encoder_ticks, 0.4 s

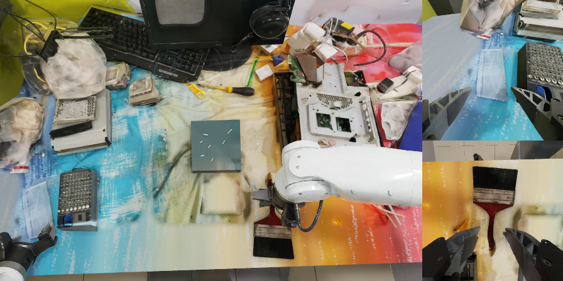R joints -161 34 136 -132 -13 -14 61, 242 -169 71, -8 0 -100, 4 100 0, 50. L joints 137 -87 -142 -126 -18 49 -26, 187 489 38, 61 23 -76, 36 -93 0, 79. Camera 129 10 804, 38 -1 -93, -3 -100 0
212,2434,3594,543,1899,1883,2742,50,3606,1063,434,618,1844,2601,1755,79

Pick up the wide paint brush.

174,2500,3523,587,1844,1928,2652,50,3604,1058,450,641,1853,2579,1761,79
